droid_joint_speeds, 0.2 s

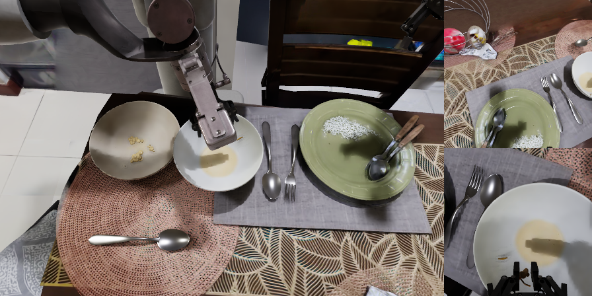R joints 67 14 -89 -105 140 14 -73, 318 104 94, 21 29 -93, 32 -92 -22, 15. L joints 78 50 -94 -126 -46 60 -57, 261 434 271, 52 -23 -82, -39 -92 1, 71. Camera 585 92 552, -46 3 -89, 1 100 3

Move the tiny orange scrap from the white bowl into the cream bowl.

[0.18, 0.06, 0.02, -0.11, 0.03, 0.32, 0.03, 0.88, 0.00, 0.00, 0.00, 0.00, 0.00, 0.00, 0.00, 0.00]
